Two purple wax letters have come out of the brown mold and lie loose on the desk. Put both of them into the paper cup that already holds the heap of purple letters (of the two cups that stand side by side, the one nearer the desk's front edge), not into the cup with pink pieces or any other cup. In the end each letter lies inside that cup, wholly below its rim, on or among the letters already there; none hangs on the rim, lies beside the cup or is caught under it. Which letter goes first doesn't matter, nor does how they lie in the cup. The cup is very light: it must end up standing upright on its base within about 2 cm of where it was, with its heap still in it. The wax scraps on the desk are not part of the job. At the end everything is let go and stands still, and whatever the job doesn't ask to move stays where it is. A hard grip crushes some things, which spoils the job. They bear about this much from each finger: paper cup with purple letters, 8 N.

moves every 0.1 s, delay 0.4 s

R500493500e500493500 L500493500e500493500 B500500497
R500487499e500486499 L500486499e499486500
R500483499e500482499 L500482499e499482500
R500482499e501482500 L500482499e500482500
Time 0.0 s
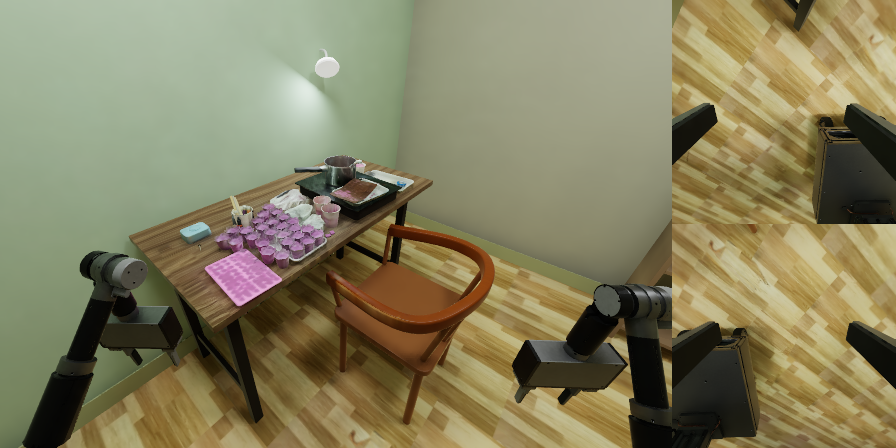C532 R610663333500600501600500496082e619650271 L399661352501600503600499498082e392644285 E500532

R500482499e501482500 L500483499e500482500
R500483499e500482500 L500483499e500482500
R500483499e500482499 L500482499e500482500
R500482500e500482500 L500482500e499482500
R500482499e500482500 L500482500e499482500
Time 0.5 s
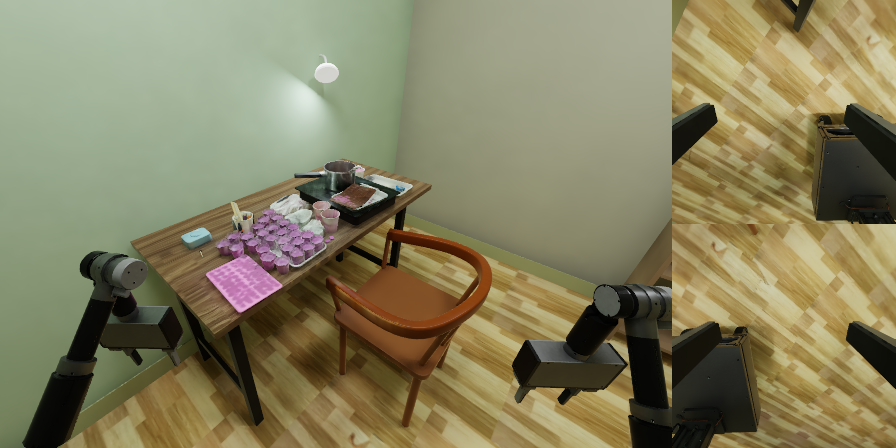C532 R610663333500600501600500496082e619651271 L399661352501600503600499498082e392646285 E500532

R500483499e500482499 L500482499e500482500
R500483500e501482499 L500482499e500482500
R500482499e501482500 L500482499e500482500
R500482499e500482500 L500482499e499482500
R500483499e500482499 L501483499e499482500
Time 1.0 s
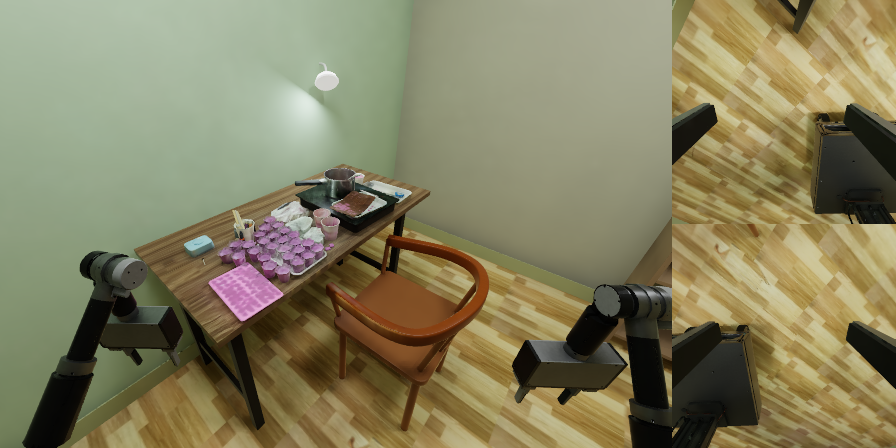C532 R610663333500600501600500496082e619651271 L399661352501600503600499498082e392646285 E500532

R500483499e500482499 L500482500e500482500
R500483499e500482500 L500482500e500482500
R500482500e500482500 L500482500e500482500
R500482500e500482500 L500482499e500482500
R500483499e501482500 L500482499e499482500
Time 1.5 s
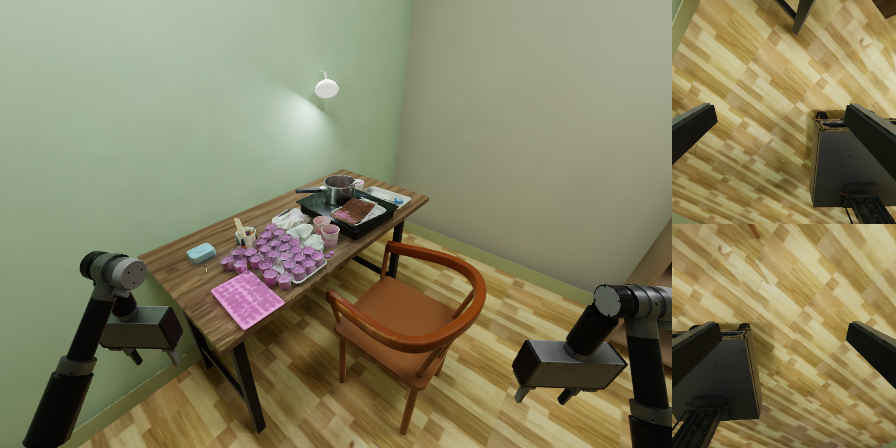C532 R610663333500600501600500497082e619651271 L399661352501600503600499498082e392646285 E500532

R500483499e501482499 L500482500e499482500
R500482499e500482500 L500482500e500482500
R500482499e500482500 L500482500e500482500
R500489500e500488499 L500489500e500488500
R500496500e500495499 L500496499e500495500
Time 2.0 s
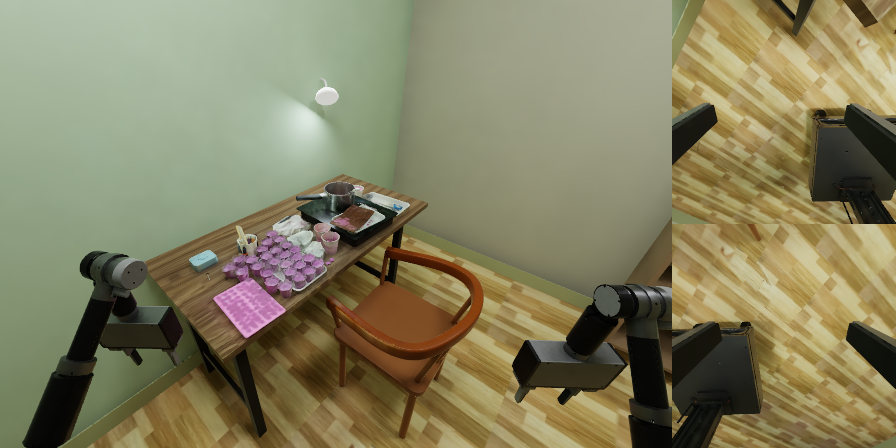C532 R610663333500600501600500497082e619652271 L399661352501600503600499498082e392646285 E500532

Re500499499 Le500499499
Re500499499 Le499499500
Re500499499 Le500499500
Re500499499 Le500499500
hold
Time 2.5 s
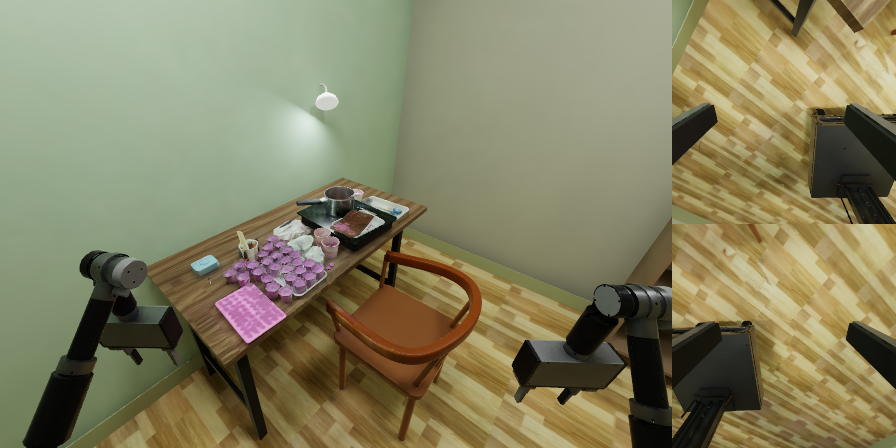C532 R610663333500600501600500497082e619651271 L399661352501600503600499498082e392646286 E500532

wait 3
B505500494
B510500489
B515500484
B518499481
B520499479
B520499479
B520499479
B520499479
B519499479
B519499479
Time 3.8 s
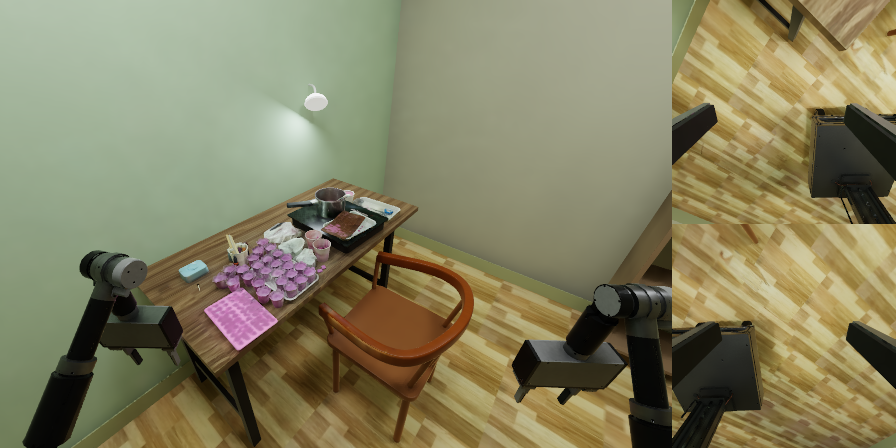C532 R610663333500600501600500497082e619651271 L399661352501600503600499498082e392646285 E500532

B519499479
B520499479
B520499479
B520499479
B520499478
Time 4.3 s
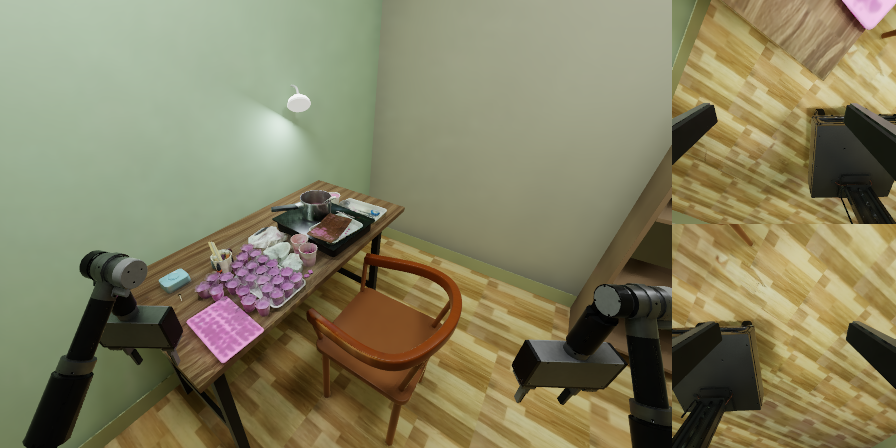C532 R610663333500600501600500497082e619651271 L399661352501600503600499498082e392646285 E500532

B520499478
B520499478
B520499478
B520499479
B520499479
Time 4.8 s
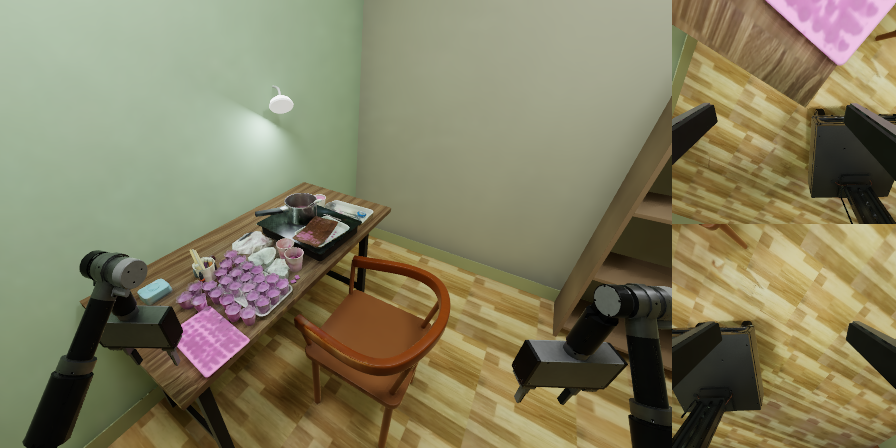C532 R610663333500600501600500497082e619651271 L399661352501600503600499498082e392646285 E500532

B520499479
B519499479
B519499479
B519499479
B520499479
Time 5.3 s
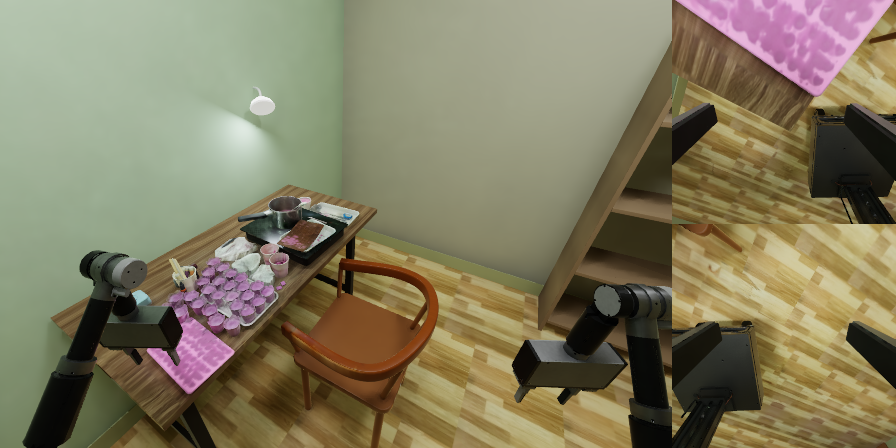C532 R610663333500600501600500497082e619651271 L399661352501600503600499498082e392646285 E500532

B520499479
B520499479
B520499479
B520499479
B520499478
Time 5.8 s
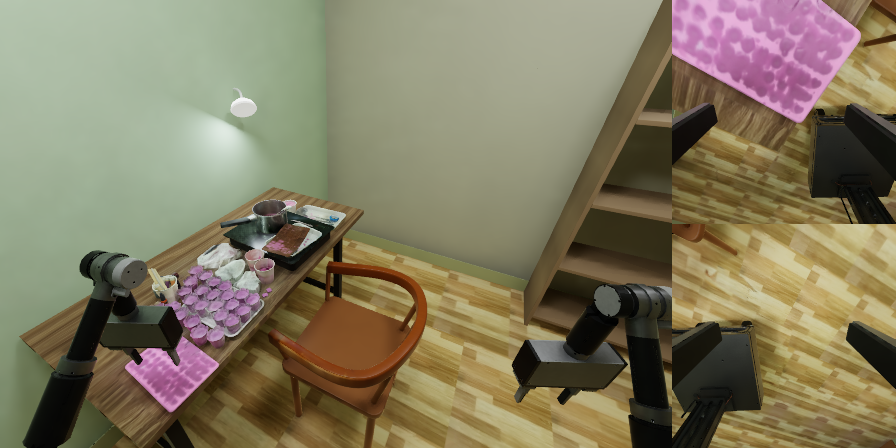C532 R610663333500600501600500497082e619651271 L399661352501600503600499498082e392646285 E500532

B520499478
B520499478
B520499479
B520499479
B520499479
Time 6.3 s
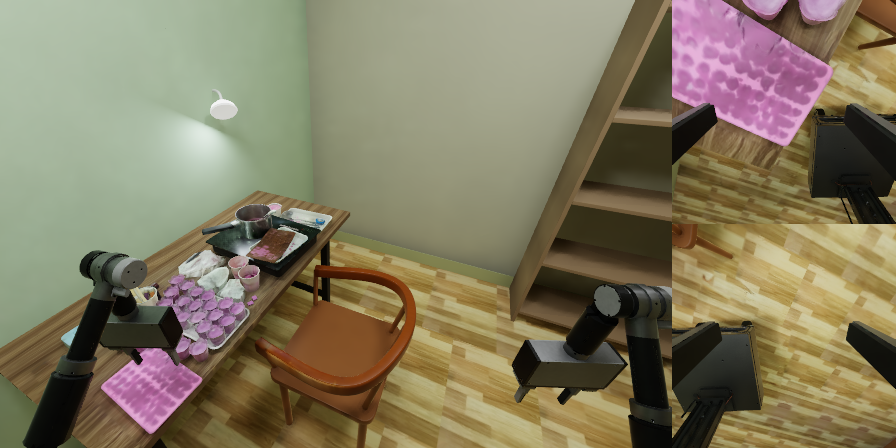C532 R610663333500600501600500497082e619651271 L399661352501600503600499498082e392646285 E500532

B520499479
B520499479
B520499479
B520499479
B520499478
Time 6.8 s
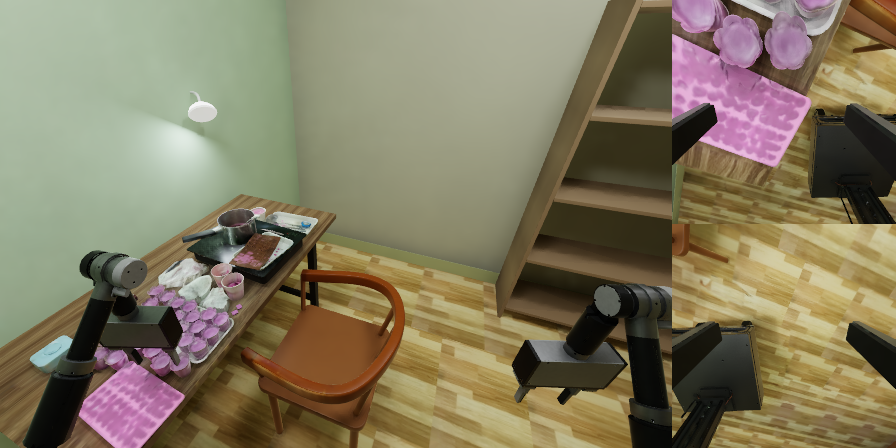C532 R610663333500600501600500497082e619651271 L399661352501600503600499498082e392646285 E500532

B520499478
B520499478
B520499479
B520499479
B520500479
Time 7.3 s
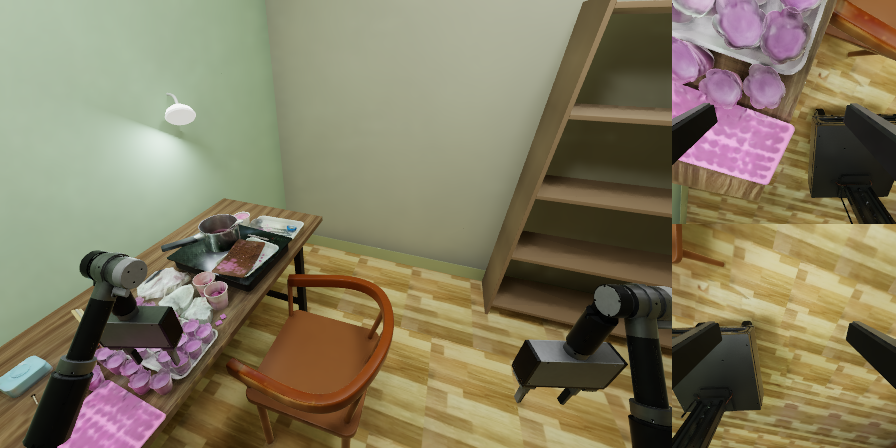C532 R610663333500600501600500497082e619651271 L399661352501600503600499498082e392646285 E500532

B520500479
B520500479
B520499479
B519499479
B519499479
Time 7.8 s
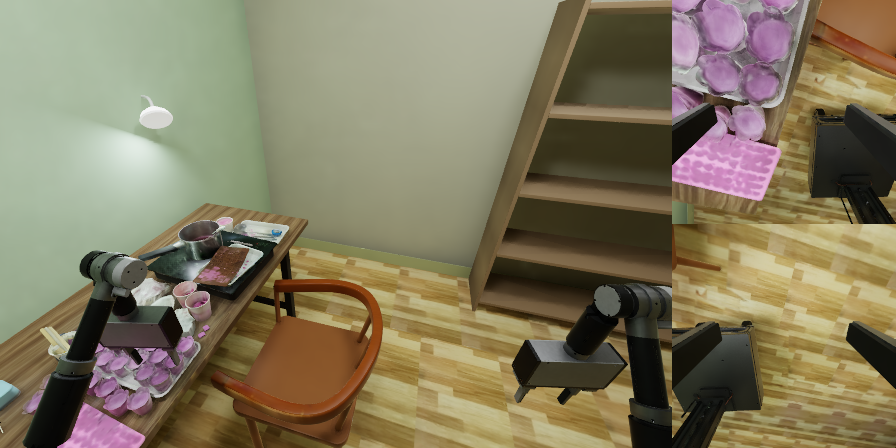C532 R610663333500600501600500497082e619651271 L399661352501600503600499498082e392646285 E500532

B520499478
B520499478
B515500484
B510500490
B506500495
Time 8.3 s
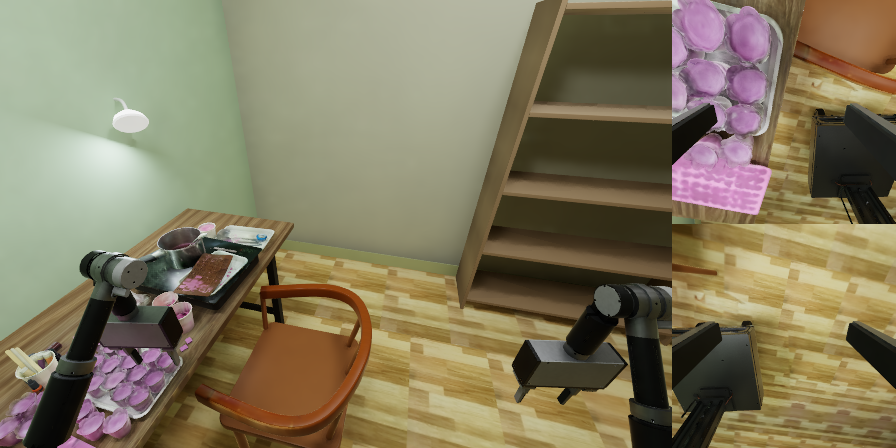C532 R610663333500600501600500497082e619651271 L399661352501600503600499498082e392646284 E500532

hold
hold
hold
hold
L497499506501500500500
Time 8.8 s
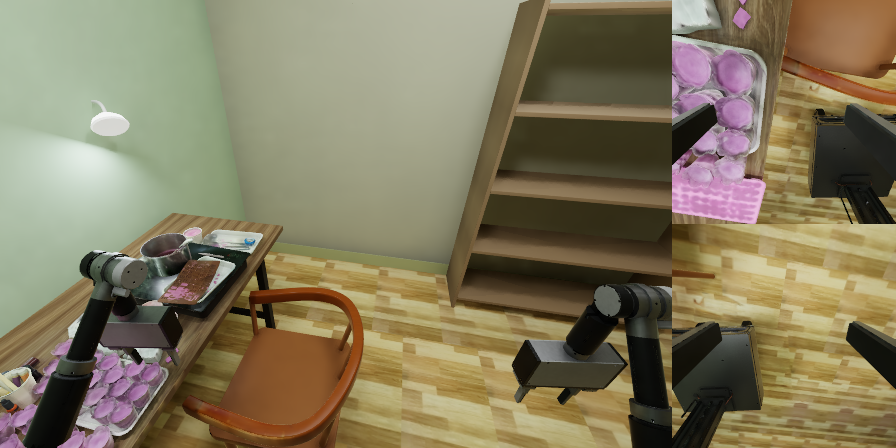C532 R610663333500600501600500497082e619651271 L399661352501600503600499498082e391645285 E500532

L494500512502500500500
L488500524504500500500
L483500533506500500500
L480500538508500500500
L479501540508500501500
L481501534506499501500
L485500528505499500500
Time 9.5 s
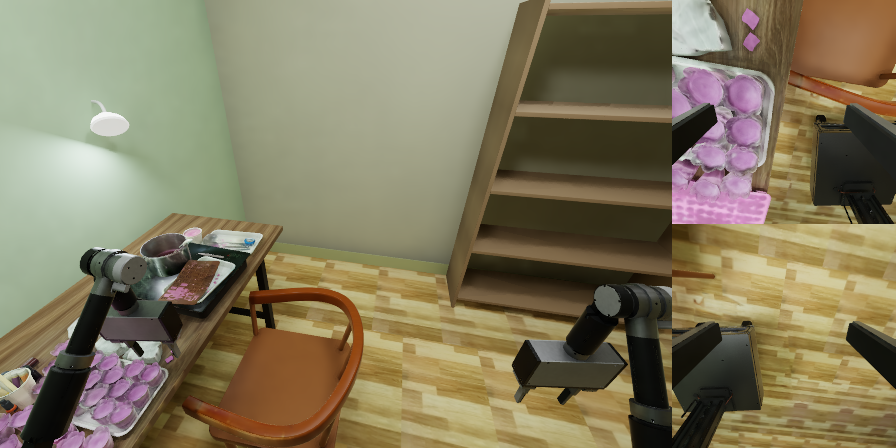C532 R610663333500600501600500497082e619651271 L394661361501600509600499498082e389644287 E500532

L490499519503500500500
L493499511502500500500
L497500506
hold
hold
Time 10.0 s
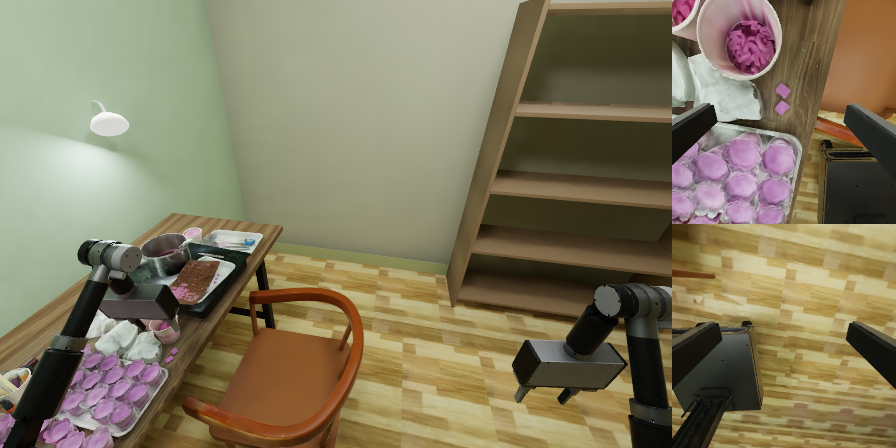C532 R610663333500600501600500497082e619651271 L386662378500598520600500498082e384640290 E500532

hold
L500503498499504501460
L500506497498507501460
L500514495496514501473
L501520493494520502485
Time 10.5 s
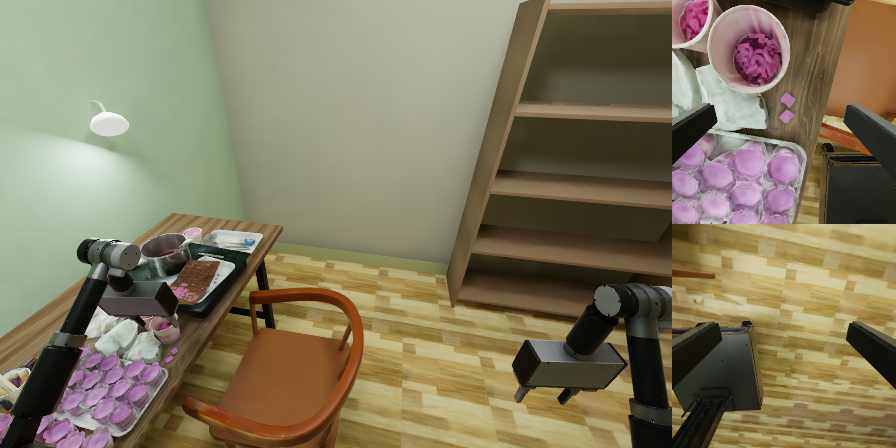C532 R610663333500600501600500497082e619651271 L385662379501598521600500498082e382639291 E500532

L500525490492523503494
L500526489492526504500
L500525491493526504500
L500523492493525503500
L500522493494517502500
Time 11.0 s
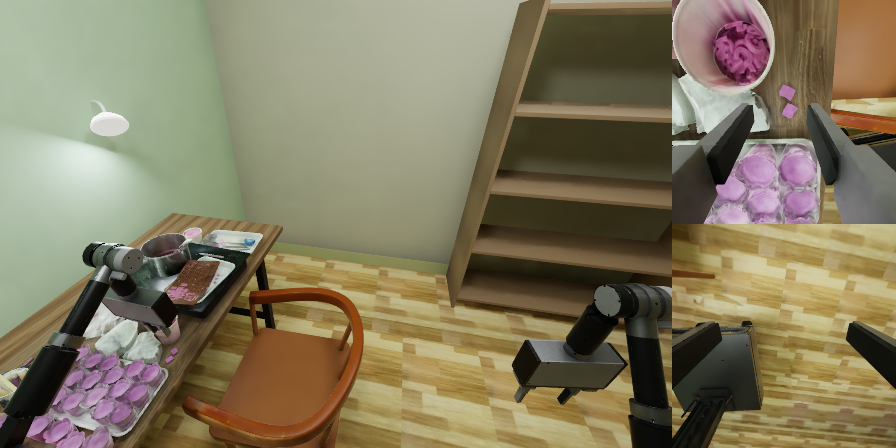C532 R610663333500600501600500497082e619651271 L386670376503599512595501468033e377638290 E500532

L499522495496509502500
L500518497498504501500
L500514498
L500507499
L500502499
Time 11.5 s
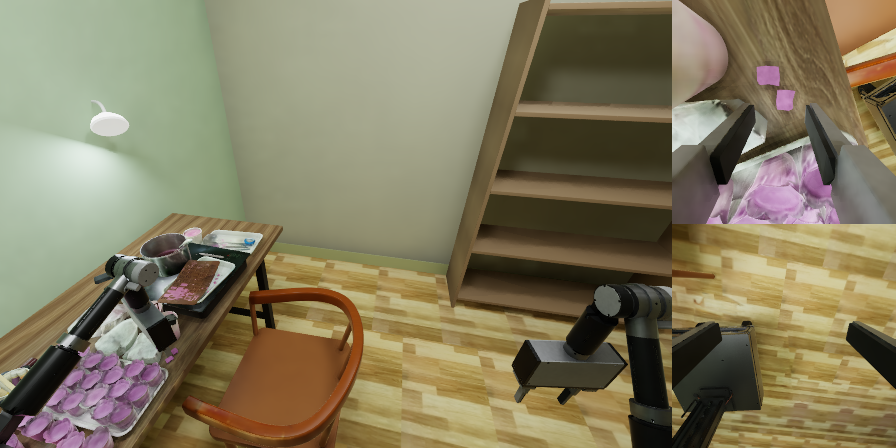C532 R610663333500600501600500497082e619651271 L386682373500600501577501436032e372637289 E500532

hold
hold
L500500500
L500501500
L501502500501499500500
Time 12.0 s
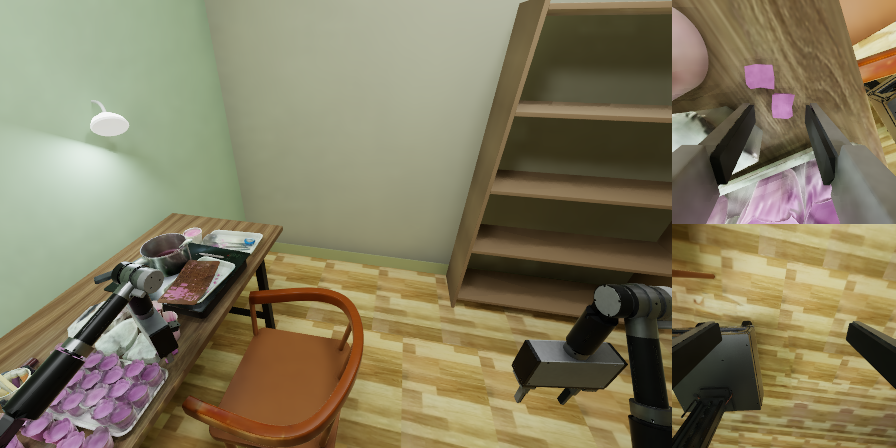C532 R610663333500600501600500497082e619651271 L386686372500600500576500435032e372637288 E500532

L501502500
L500503499500499500500
L500502499
L501502500500498499500
L501502500
hold
L500502500
L500502500
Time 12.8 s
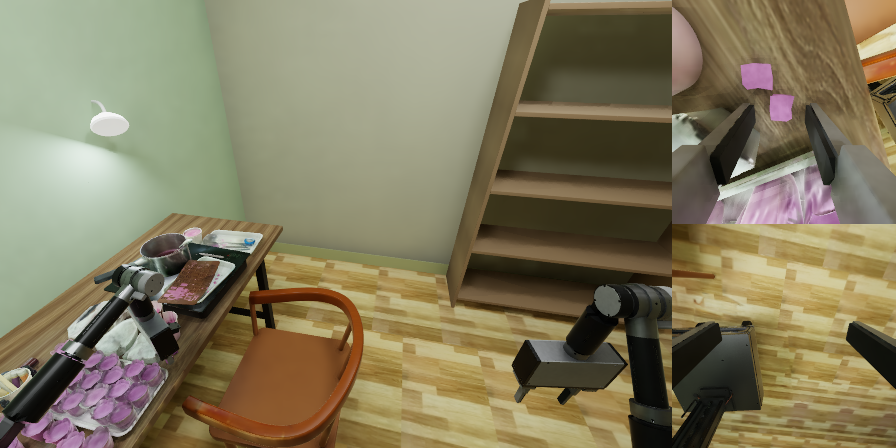C532 R610663333500600501600500497082e619651271 L387687372500600501577500437032e372638288 E500532

L500502500
L500502500
L500503500
L500503500
L500502500
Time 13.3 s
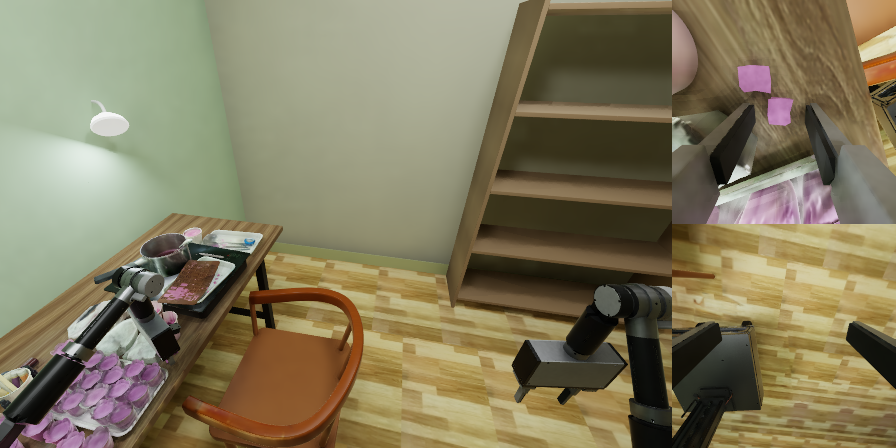C532 R610663333500600501600500497082e619651271 L387688372501600501578500437032e372638287 E500532

L500502500
L500502500
hold
L500501500
L500500500
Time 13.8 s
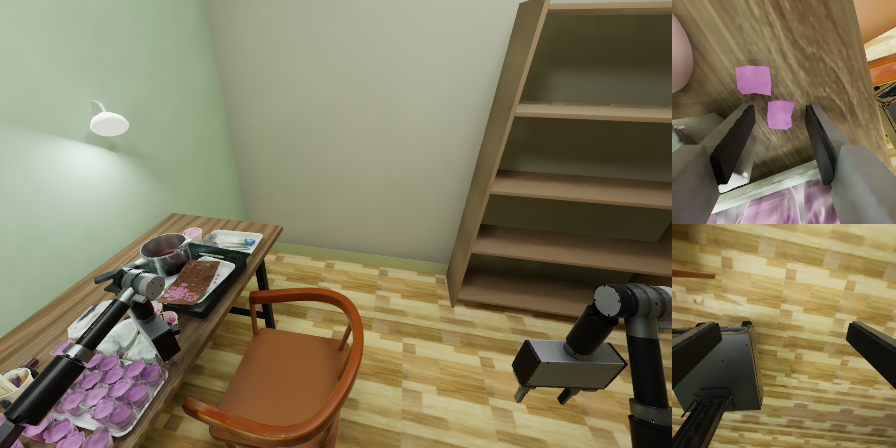C532 R610663333500600501600500497082e619651271 L387690372501600501578500437032e372638287 E500532

hold
hold
L500499499
L500498499
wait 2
L500499500500500500478
L500499500500500500478
L500499500500500500492
L500500500500500500495
L500500500500500500495
L500499500500500500495
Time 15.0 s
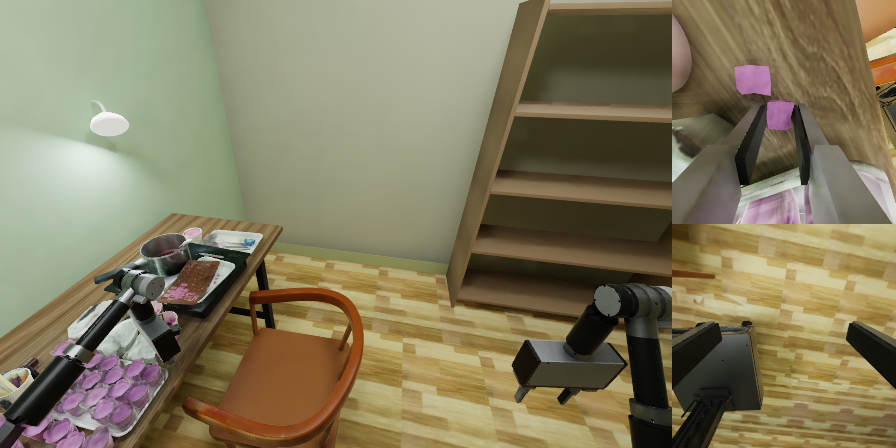C532 R610663333500600501600500497082e619651271 L387690372501600501578500437015e372639287 E500532

L500492500500500500504
L500486500
L500472500
L500460501
L499457505
L498459507
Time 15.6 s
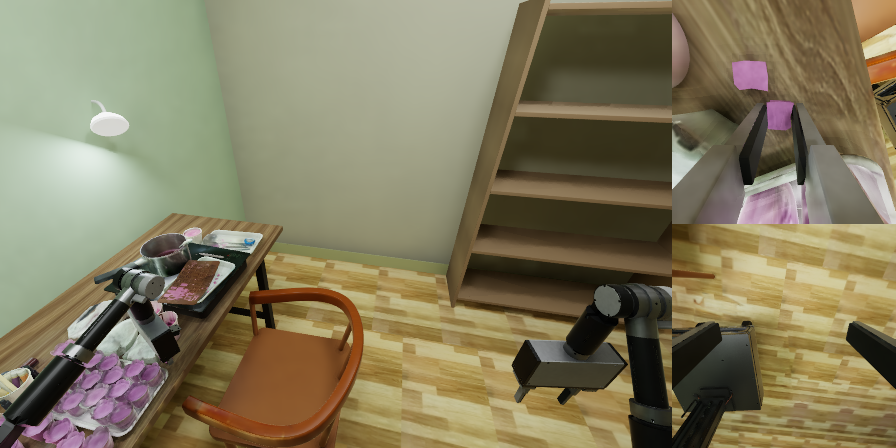C532 R610663333500600501600500497082e619651271 L387687371500600500578500437015e372638288 E500532

L496470511501494500500
L495482514501488500500
L493490518500481500500
L492494521500475500500
L491498524500474500500
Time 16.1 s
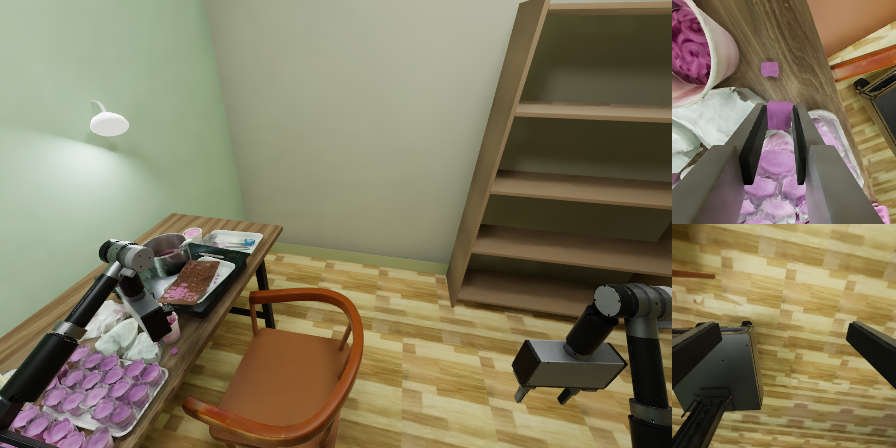C532 R610663333500600501600500497082e619651271 L386668374501600501580500440015e373632295 E500532

L491502525500475500500
L492502522500479500500
L493501518500483499500
L495500512500489499500
L497500508500493500500
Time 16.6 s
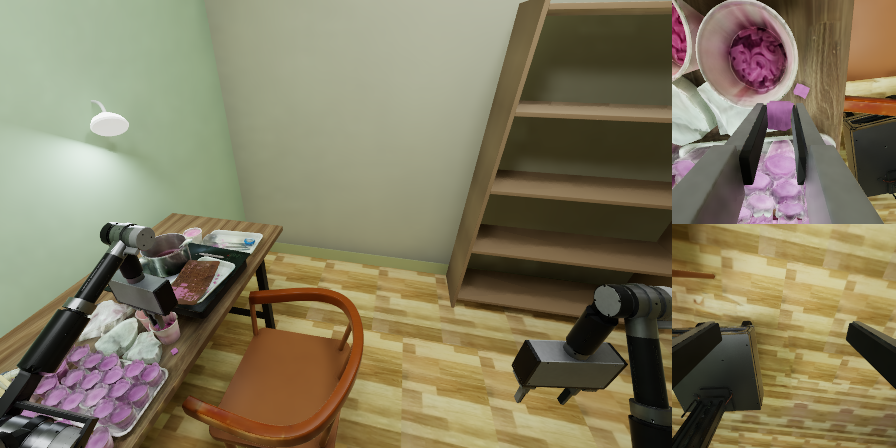C532 R610663333500600501600500497082e619651271 L381666385500600501598500480015e377627302 E500532

L499500504500496500500
hold
hold
hold
L500505500
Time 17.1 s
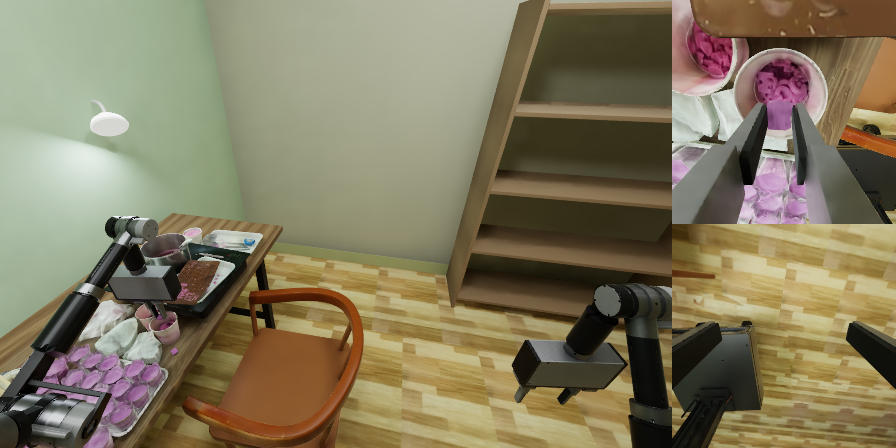C532 R610663333500600501600500497082e619651271 L378667390500600501600500499015e380623307 E500532

L500510500
L500517500
L499522500
L500517499
L500511499
L500506500499500501514
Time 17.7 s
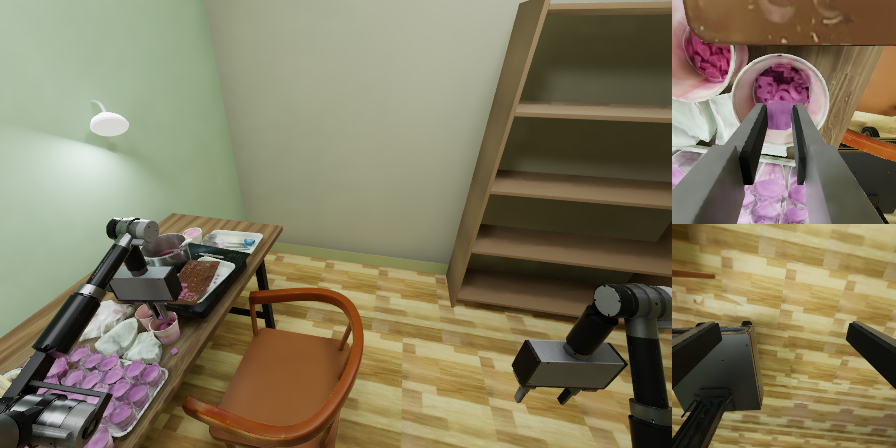C532 R610663333500600501600500497082e619651271 L378670391501600501600499499015e380624306 E500532

L500502499499500501508
hold
hold
hold
hold
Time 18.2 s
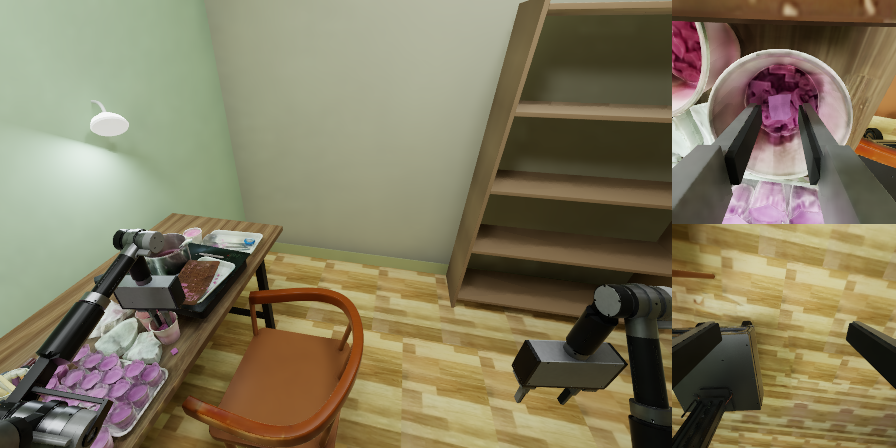C532 R610663333500600501600500497082e619651271 L378677391500600500600500499024e381625305 E500532

L500491500
L499483500
L502476498
L504472494501499500500
L505481494505489501509
L506492494507479503509
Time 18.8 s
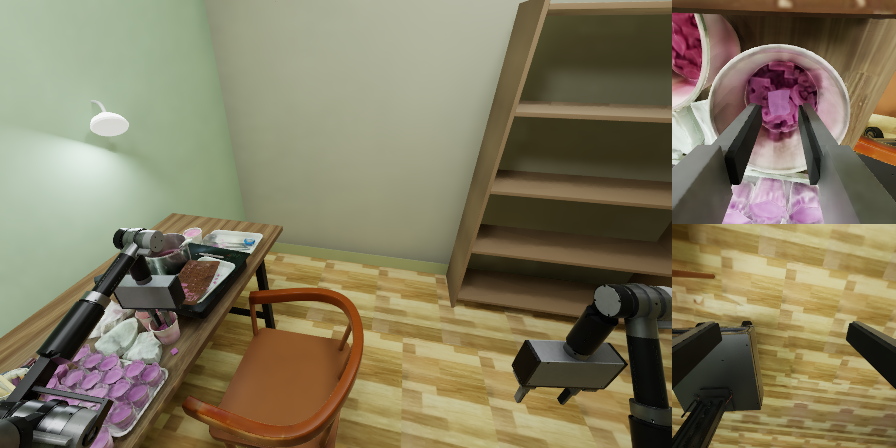C532 R610663333500600501600500497082e619651271 L378674390499600500600501499023e381626305 E500532

L509499489508475503500
L511500487510473504500
L511504485510472504500
L511505485509472503500
L510507487508474503500
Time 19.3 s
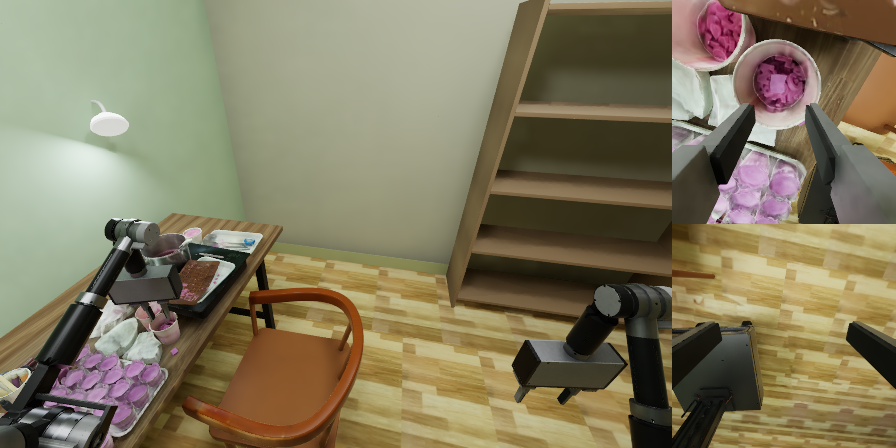C532 R610663333500600501600500497082e619651271 L381664387495599509596503526032e386630302 E500532

L509508490508476503500
L508519490505486502500
L508530490502494501500
L504537493
L502539497
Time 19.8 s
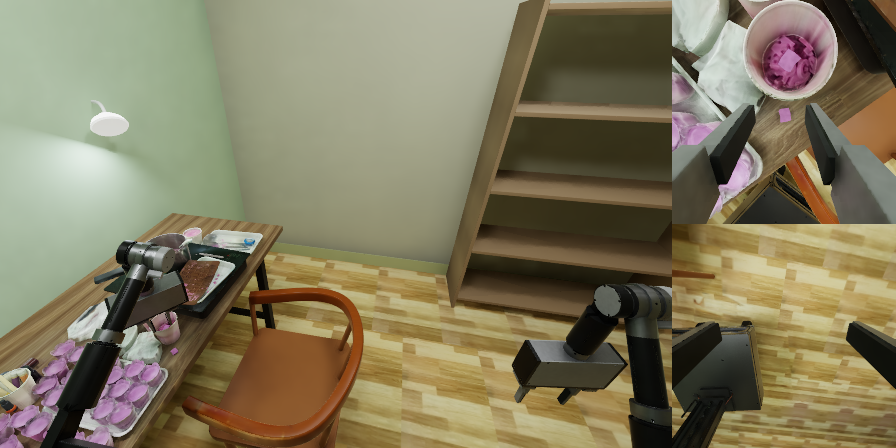C532 R610663333500600501600500497082e619651271 L385667381480596519570501571032e397642291 E500532

L500529498
L500519498
L500509499
L499502499
hold
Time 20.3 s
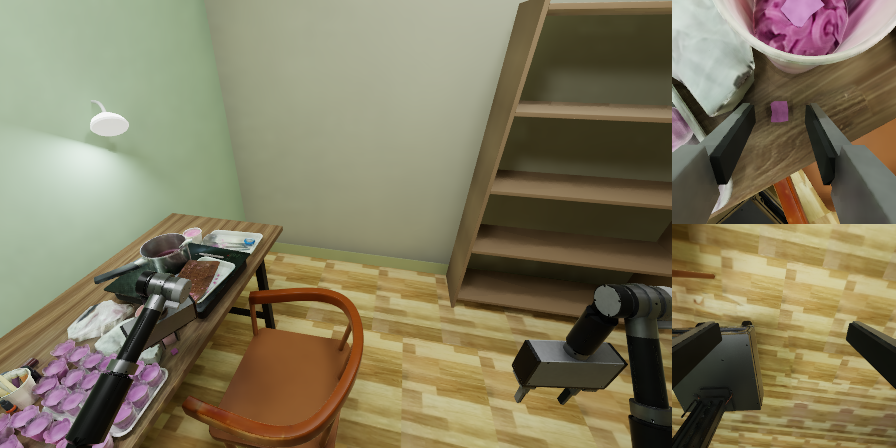C532 R610663333500600501600500497082e619651271 L387684378478596520567500574032e401648283 E500532

hold
L500503500
L500506500
L500507500
L500506500
L500505499
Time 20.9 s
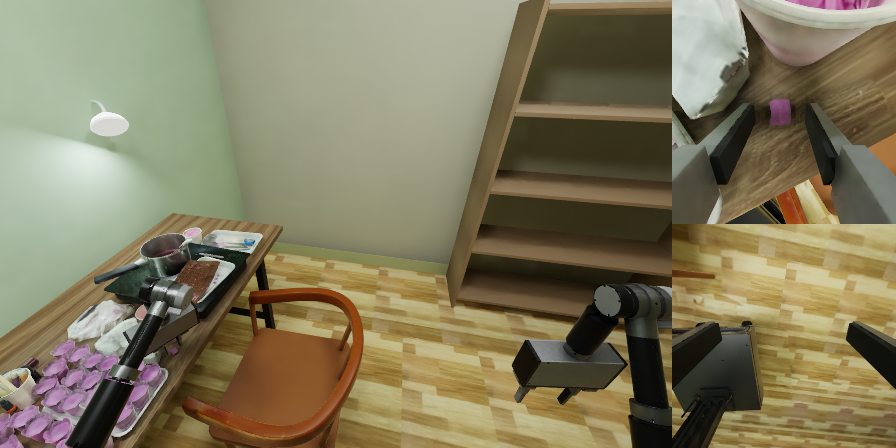C532 R610663333500600501600500497082e619651271 L387686378478595520567500574032e401648281 E500532

L500503500
hold
L500501500
L500500500500500499477
L500500499500500499477
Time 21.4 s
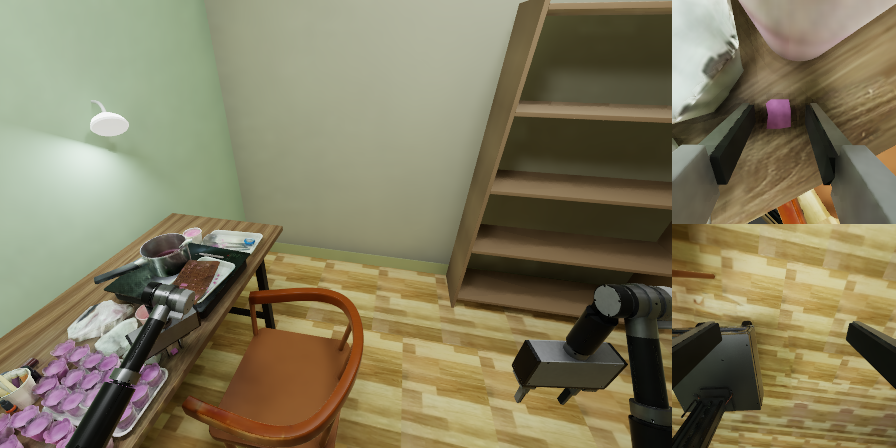C532 R610663333500600501600500497082e619651271 L387689378478595520567500574032e401649281 E500532

L500499500500500500493
hold
hold
hold
L500500500500500500505
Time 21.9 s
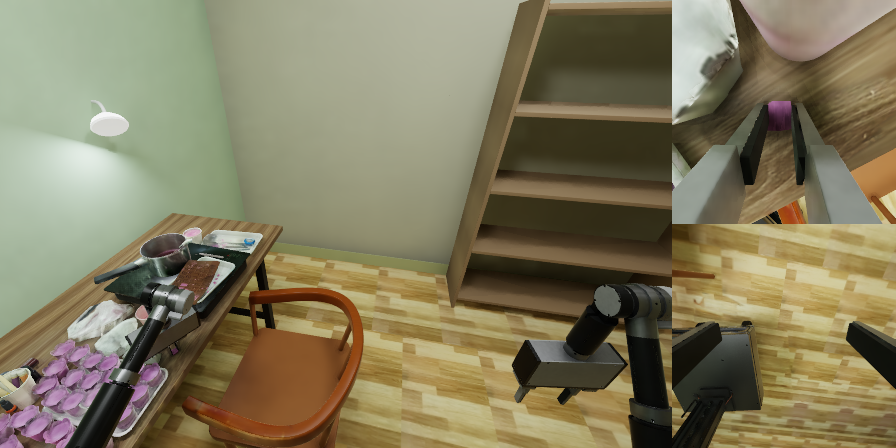C532 R610663333500600501600500497082e619651271 L387689379478596520567499575014e401649281 E500532

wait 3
L500493500
L500486500
L500471500
L500459501
L498457505
L497459507
L492470513499500498500
L487480520497500496500
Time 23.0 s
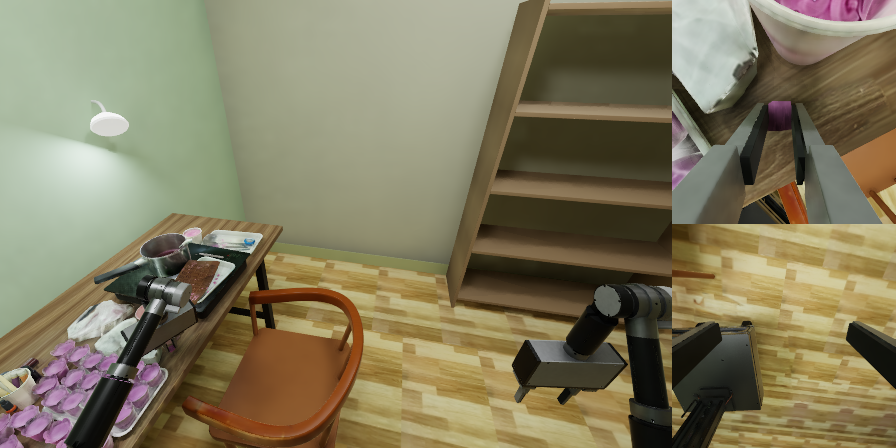C532 R610663333500600501600500497082e619651271 L387679377478596519566500575014e401646284 E500532

L483490524496499495500
L482498526496499495500
L486500519497500497500
L490499512498500498500
L496499506
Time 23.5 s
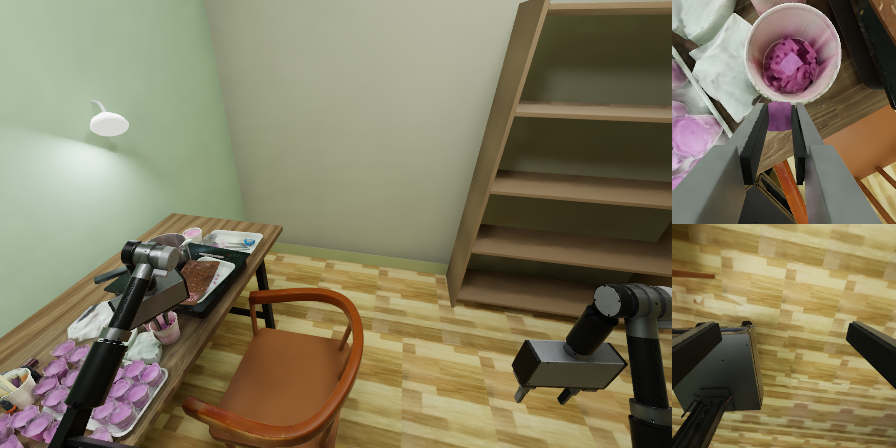C532 R610663333500600501600500497082e619651271 L382666385483597515566500575014e398638295 E500532

L498499502
hold
hold
L500509501
L501519501
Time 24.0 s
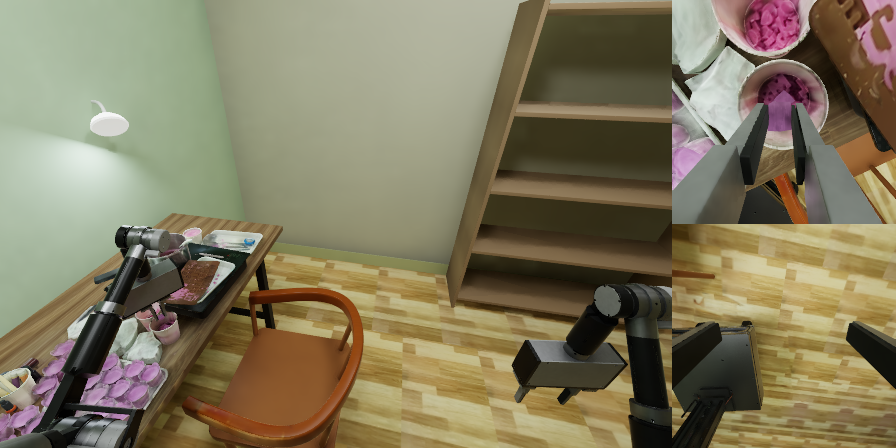C532 R610663333500600501600500497082e619651271 L378667390487598512566500575014e395632302 E500532

L500521499
L500518499
L500510500500500500514
L500503500500500500508
hold
hold
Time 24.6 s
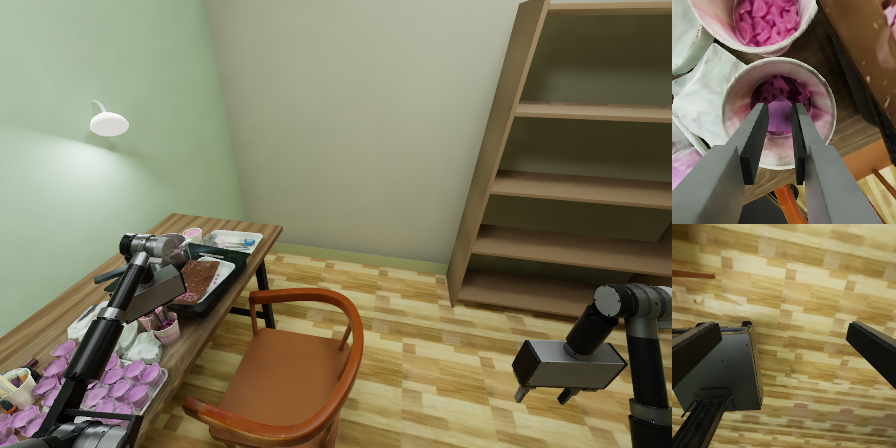C532 R610663333500600501600500497082e619651271 L378674391487598512566499575014e395634301 E500532

hold
hold
L500492500
L500484500
L501471499
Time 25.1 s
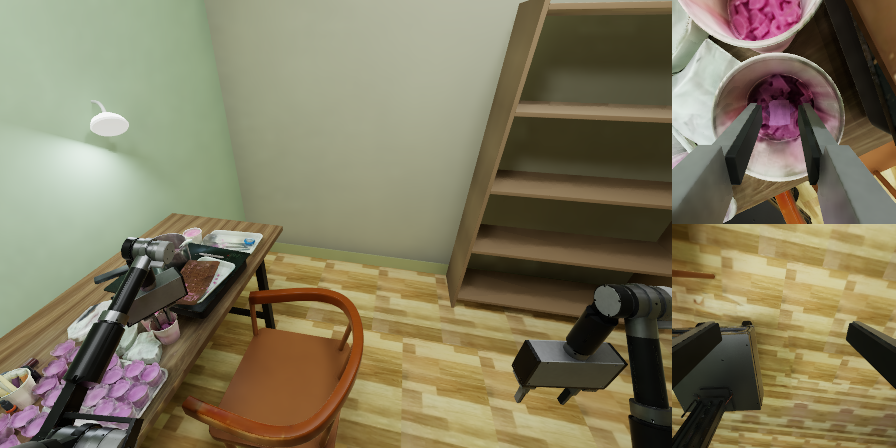C532 R610663333500600501600500497082e619651271 L378675391487598512566499575023e395634301 E500532

L503459498
L509462495
L514469490
L513480490
L510489493
L505495496
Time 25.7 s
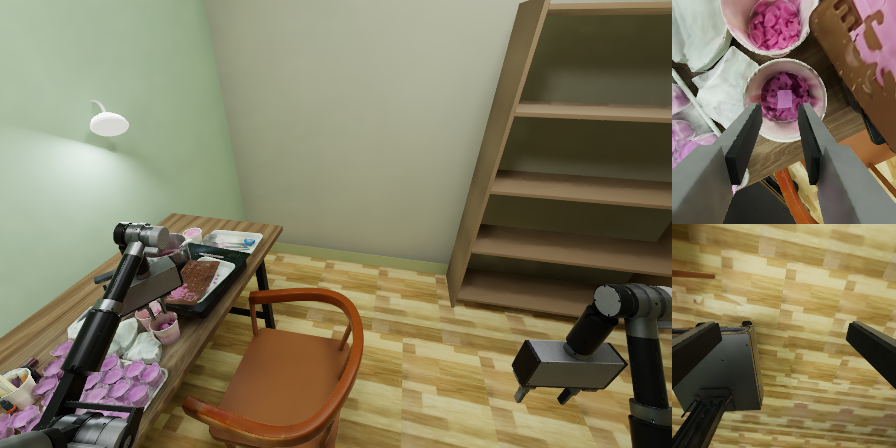C532 R610663333500600501600500497082e619651271 L379660390487598512566500575023e396631303 E500532

L501498499
hold
hold
hold
hold
